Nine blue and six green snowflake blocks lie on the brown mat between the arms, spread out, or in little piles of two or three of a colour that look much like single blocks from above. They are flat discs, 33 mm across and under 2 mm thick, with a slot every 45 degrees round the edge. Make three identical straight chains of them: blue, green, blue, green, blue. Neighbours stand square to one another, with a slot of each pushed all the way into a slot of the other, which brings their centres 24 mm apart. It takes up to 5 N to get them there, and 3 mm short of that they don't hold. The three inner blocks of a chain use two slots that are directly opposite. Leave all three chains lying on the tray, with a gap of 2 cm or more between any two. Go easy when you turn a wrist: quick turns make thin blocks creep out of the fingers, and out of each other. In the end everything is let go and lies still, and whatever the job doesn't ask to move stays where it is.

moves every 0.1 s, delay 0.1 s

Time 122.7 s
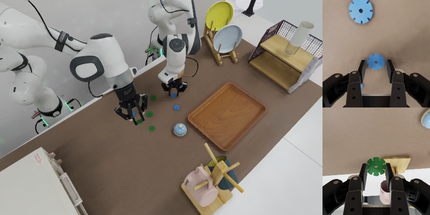C557 R479683354529587459583498555032e346600400 L517739430500600500400500510042e512603524

R482455484485488496490 L501497501
R483451483483487496490 L501498502
R483459486486489497490 L502499502
R483455484484489496490 L502499502
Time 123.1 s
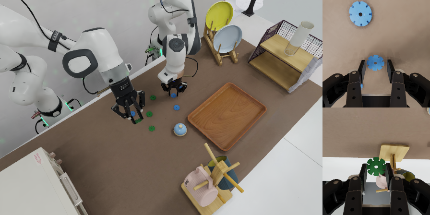C557 R479673350535581452578504563032e342601401 L517738429500600500400500510042e512603524

R484451483483488496490 L502499502
R484458485485490496490
R483454484484490497490
R484450483481489496490
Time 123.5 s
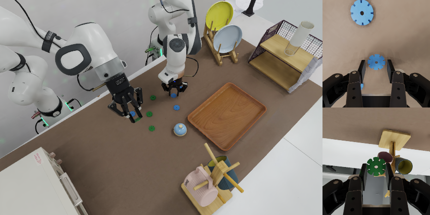C557 R479664346541574446572510569032e338601402 L518738429500600501400500509042e512603524

R484456486484491497490
R484452485483491497490
R484448484481490497490
R485454486483492497490
